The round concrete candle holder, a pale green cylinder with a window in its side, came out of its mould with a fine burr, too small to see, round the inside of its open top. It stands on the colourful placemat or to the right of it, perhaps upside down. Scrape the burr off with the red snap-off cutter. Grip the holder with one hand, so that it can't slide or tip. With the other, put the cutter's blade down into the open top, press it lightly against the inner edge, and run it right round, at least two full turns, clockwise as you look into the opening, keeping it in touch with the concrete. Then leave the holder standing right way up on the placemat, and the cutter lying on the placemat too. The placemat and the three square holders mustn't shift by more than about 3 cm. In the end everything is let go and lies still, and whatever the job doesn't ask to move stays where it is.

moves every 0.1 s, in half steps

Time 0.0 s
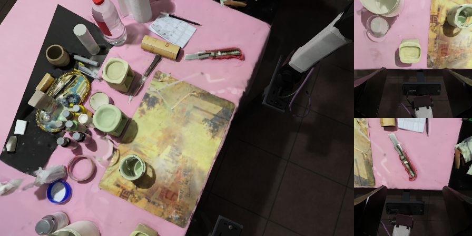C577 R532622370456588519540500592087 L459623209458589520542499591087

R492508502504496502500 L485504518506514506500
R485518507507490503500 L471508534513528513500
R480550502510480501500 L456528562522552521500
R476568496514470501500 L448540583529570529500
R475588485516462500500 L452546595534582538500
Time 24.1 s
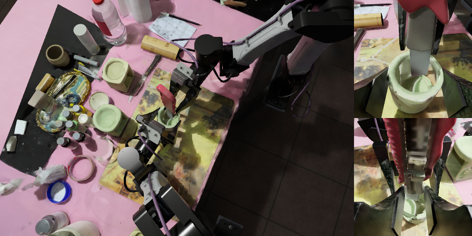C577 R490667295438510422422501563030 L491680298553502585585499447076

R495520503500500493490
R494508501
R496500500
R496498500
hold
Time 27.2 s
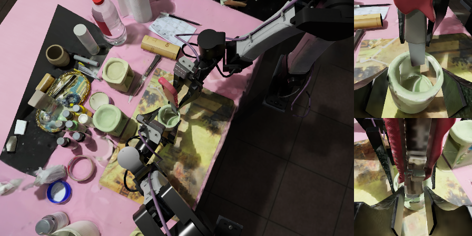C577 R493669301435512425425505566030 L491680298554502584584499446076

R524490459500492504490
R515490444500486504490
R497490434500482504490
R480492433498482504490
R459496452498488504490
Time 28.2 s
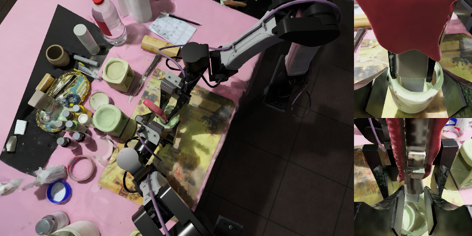C577 R484669291442511420419502559030 L490680297553502585585499447076

R493490558499516503490 L505502501
R507490566498520501490 L504500502
R526492566501522502490
R545488559501522502490
R550478540501516506490
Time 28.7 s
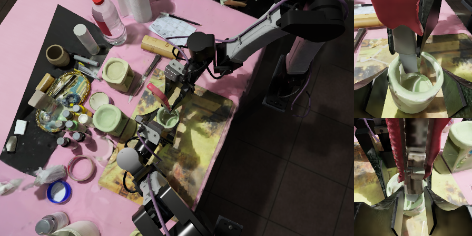C577 R488671299437513423424507564030 L490680297553502585585499447076

R551478523502512508490
R543482502502506508490
R539484483502500508490
R524484462502494508490
R517484447502488508490 L495500499
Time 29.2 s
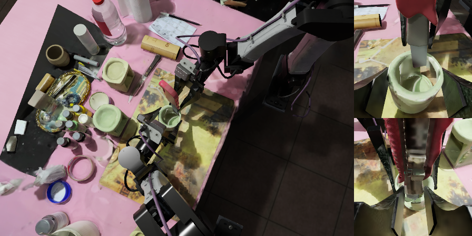C577 R494670299436513425425505565030 L492680298555502584584499446076

R499486437500484507490 L495500499
R482486436500482507490 L493500500
R462488448497486507490 L493500500
R452494464498490504490 L493500500
R455494488498496504490 L496500500
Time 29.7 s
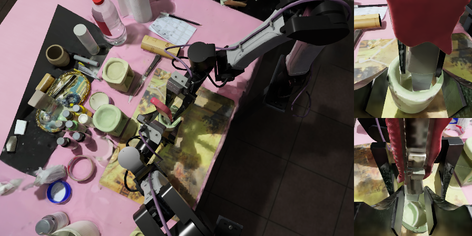C577 R487669290441512420420502559030 L492680298555502584584499445076

R457492503498500504490 L496500500
R471492522498506504490 L497500502
R476492541498512504490
R492492556498516501490 L508500505
R504492565498518501490 L507500503
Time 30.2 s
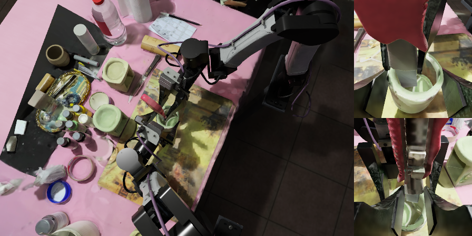C577 R483669294440511421420503560030 L490680297553502585585499447076

R525492564501520502490 L504500502
R544490560501522502490 L504500502
R548482544503518505490 L504500502
R544476530502514508490
R535480519502512508490
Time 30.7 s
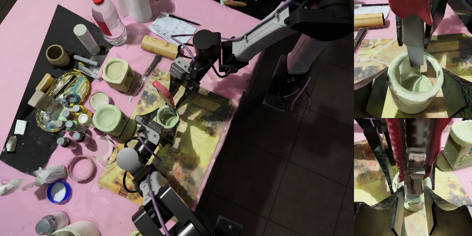C577 R491670300436513424424507565030 L490680297553502585585499447076

R531486512502510508490
R514486496502504508490
R501486483502498508490
R500486484502498508490 L496500498
R498486489502500508490 L496500498
